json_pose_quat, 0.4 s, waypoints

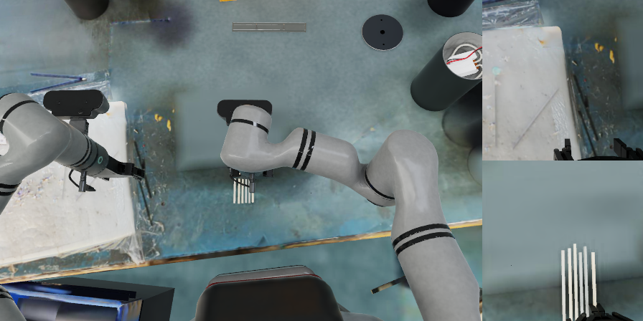R 317 -15 8, 1 0 -100, -11 -99 0, 3. L 335 254 89, 0 -1 -100, -12 -99 1, 64. Camera 148 -18 840, 24 3 -97, -10 -99 -6
{"right": {"position": [0.317, -0.015, 0.008], "rotation": [0.002, -0.998, 0.055, -0.003], "gripper": 0.003}, "left": {"position": [0.335, 0.254, 0.089], "rotation": [0.003, 0.998, -0.058, 0.000], "gripper": 0.064}}

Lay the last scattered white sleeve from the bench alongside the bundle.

{"right": {"position": [0.317, -0.015, 0.004], "rotation": [0.002, -0.998, 0.056, -0.003], "gripper": 0.018}, "left": {"rotation": [0.003, 0.998, -0.058, 0.001]}}
